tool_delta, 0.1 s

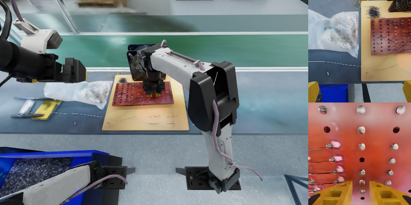R -6 484 324, -1 100 1, 100 1 5, 18. L -272 246 234, 1 89 46, 100 -1 -1, 94. Camera 550, -1 87 50, 100 1 0

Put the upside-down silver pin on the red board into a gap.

R500500500500500500497 L500500500
